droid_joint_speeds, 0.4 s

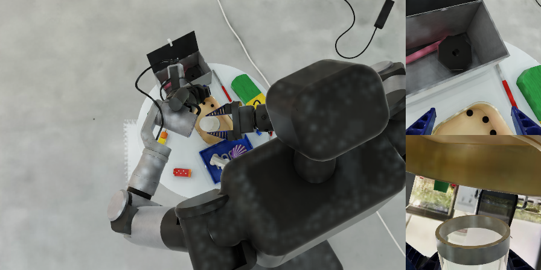R joints -33 -42 81 -87 -62 -20 51, 313 40 115, 46 80 -39, -89 37 -27, 54. L joints -30 35 -39 -102 34 54 55, 435 36 150, 50 -45 -74, -36 -88 30, 70. Camera -32 246 1377, 25 -13 -96, -47 -89 0

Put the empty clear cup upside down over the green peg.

[0.00, 0.00, 0.00, 0.00, 0.00, 0.00, 0.00, 0.87, 0.25, 0.37, -0.01, -0.53, 0.17, -0.01, 0.15, 0.31]
